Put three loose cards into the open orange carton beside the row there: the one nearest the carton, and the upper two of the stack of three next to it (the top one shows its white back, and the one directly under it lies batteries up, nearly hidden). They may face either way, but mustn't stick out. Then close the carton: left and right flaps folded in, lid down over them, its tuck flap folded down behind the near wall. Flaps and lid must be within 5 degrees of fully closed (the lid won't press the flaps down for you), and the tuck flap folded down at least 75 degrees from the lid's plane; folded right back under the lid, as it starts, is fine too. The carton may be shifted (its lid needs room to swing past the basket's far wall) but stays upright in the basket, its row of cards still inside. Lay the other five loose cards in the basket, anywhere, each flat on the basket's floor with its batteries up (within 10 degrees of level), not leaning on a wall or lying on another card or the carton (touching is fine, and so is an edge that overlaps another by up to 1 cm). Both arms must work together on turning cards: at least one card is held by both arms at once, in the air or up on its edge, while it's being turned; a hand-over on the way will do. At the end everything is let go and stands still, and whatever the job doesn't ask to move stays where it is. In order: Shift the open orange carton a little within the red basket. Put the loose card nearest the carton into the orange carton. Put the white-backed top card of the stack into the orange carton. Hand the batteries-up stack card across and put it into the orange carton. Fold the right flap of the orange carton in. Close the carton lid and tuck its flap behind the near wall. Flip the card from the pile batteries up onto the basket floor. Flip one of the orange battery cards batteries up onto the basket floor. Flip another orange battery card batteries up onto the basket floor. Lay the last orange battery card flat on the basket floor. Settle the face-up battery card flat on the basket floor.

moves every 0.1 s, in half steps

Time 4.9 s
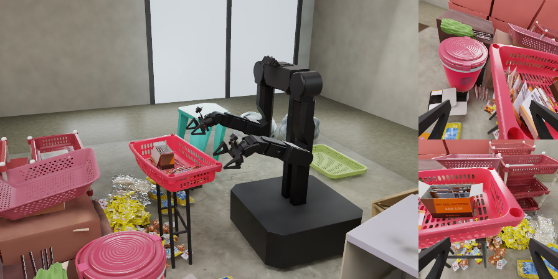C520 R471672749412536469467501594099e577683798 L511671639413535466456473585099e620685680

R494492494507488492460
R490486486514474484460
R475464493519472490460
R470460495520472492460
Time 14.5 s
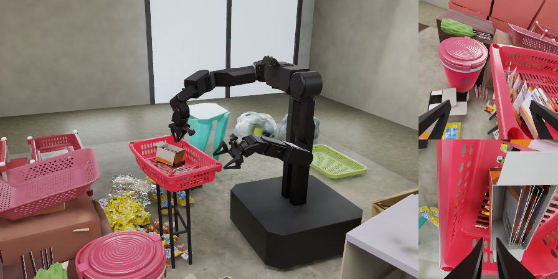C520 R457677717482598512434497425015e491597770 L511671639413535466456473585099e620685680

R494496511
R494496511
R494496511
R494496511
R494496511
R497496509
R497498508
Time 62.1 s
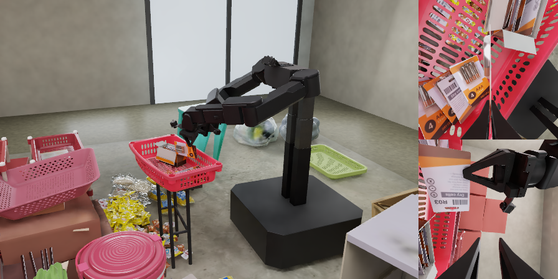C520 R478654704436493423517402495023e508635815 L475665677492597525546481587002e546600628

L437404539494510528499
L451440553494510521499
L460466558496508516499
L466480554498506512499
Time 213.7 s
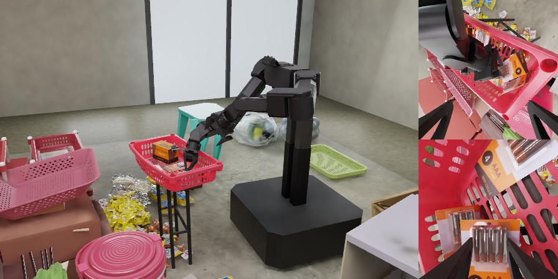C520 R473693660478578441499560580042e517652753 L503649657445575536556565449093e589586600

R469412527514480509490e435434528
R452384521516474514490
R445376518517474517490
R454388522519472513490
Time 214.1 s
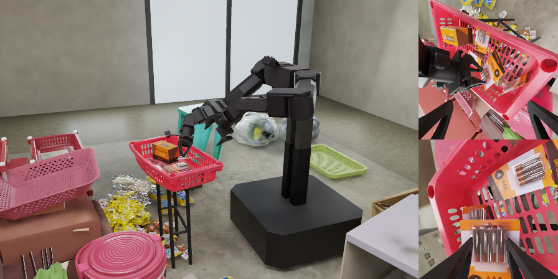C520 R468674664486584448481549585042e505636756 L503649657445575536556565449093e589586600

R456412527523474513490
R455428531525476513490
R471482528527480514490
R479530529529484515490
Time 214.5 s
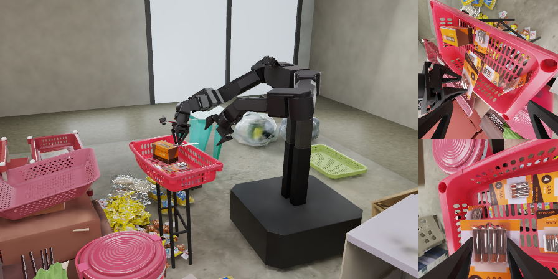C520 R463662667486590459460533586042e498621756 L503649657445575536556565449093e589586600

R499572527529488508490
R503582522524492509490
R515580512521492506490
R523588508521490506490
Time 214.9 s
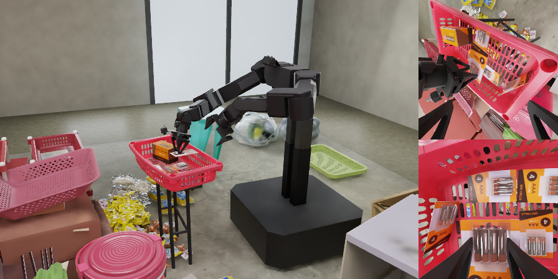C520 R462676672481595474453515587042e499621754 L503649657445575536556565449093e589586600

R527586501521488506490
R529576498518490504490
R520566497512494502490
R516558497508496501490
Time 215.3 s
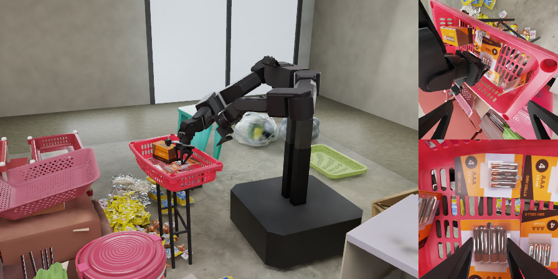C520 R465689673478596482448504585042e502625750 L503649657445575536556565449093e589586600

R513550498508498501490
R514540497506498500490
R513534492
R513528494
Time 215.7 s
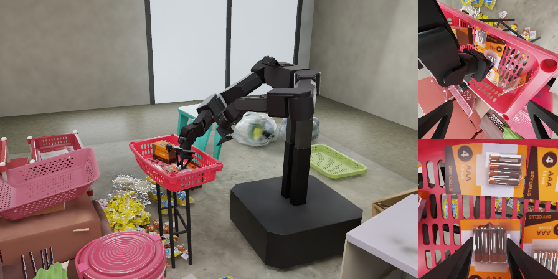C520 R465695673477596485447501585042e504627748 L503649657445575536556565449093e589586600

R512526496
R513526494
R512524491
R514522490
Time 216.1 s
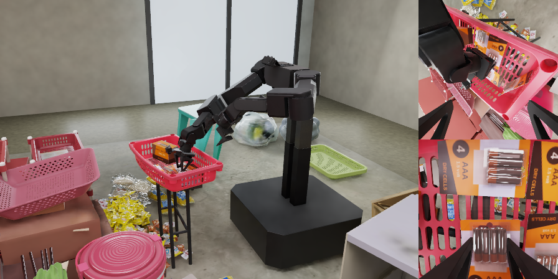C520 R464698674477596485447500585042e505629747 L503649657445575536556565449093e589586600

R513522492
R513518494
R515514495
R514508490
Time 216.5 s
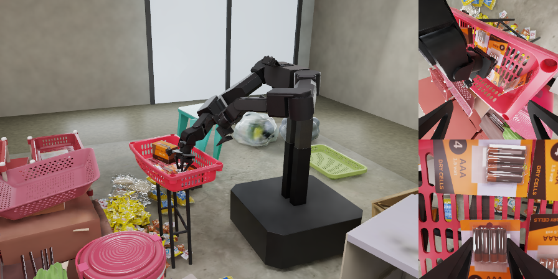C520 R465700674477596486447500585042e505629746 L503649657445575536556565449093e589586600

R514506490
R514506490
R514506490
R514506490
R514506490
R512506491
R506504496
hold
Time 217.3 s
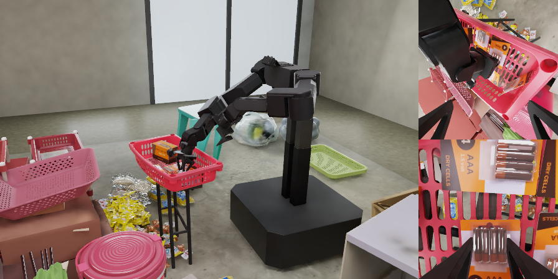C520 R466700672478596485447501585042e506630746 L503649657445575536556565449093e589586600

hold
hold
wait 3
R498506506496502499490 L491504495506484494460
R494512511492504497490 L484510492510470489460
